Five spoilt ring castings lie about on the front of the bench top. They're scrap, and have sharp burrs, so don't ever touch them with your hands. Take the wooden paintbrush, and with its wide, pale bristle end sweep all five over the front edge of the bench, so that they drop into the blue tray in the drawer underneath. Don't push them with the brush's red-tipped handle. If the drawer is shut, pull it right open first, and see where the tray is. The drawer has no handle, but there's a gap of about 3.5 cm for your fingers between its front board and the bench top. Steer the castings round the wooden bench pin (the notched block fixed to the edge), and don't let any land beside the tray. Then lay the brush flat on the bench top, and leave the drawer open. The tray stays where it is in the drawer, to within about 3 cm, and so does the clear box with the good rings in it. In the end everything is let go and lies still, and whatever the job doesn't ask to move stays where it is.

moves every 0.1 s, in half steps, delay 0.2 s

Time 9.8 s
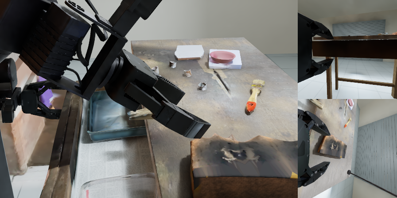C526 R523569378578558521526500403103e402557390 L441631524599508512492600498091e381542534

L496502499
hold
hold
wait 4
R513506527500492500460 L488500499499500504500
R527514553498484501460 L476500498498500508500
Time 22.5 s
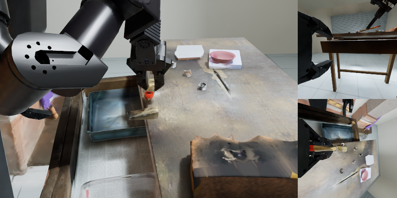C526 R499596473505580560600499493018e457547367 L427632523597523512478597497093e375534536

R500444500
R512452501
R510480503
hold
hold
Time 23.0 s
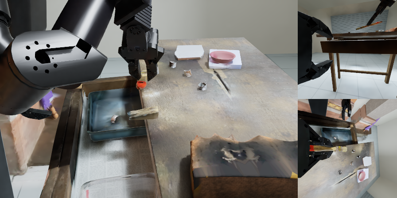C526 R498589473504580560600499493018e457547367 L427632523597523512478597497093e375534536

hold
hold
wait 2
R530502498502498501490
R561502496504496501490
R577504492
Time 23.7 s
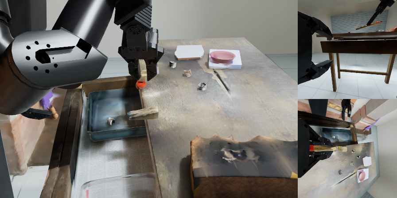C526 R498589473503579561600501495018e459546367 L427632523597523512478597497093e375534536

R575504492501498498490
R574502495
R572504493502498499490
R571502497
R574504493502498499490
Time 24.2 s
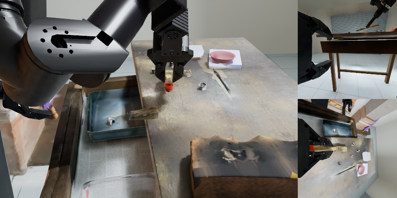C526 R517590472501578563600500498018e466543368 L427632523597523512478597497093e375534536

R571502497
R572504495502498501490
R573504497502496501490
R572504493501496498490
R570504494
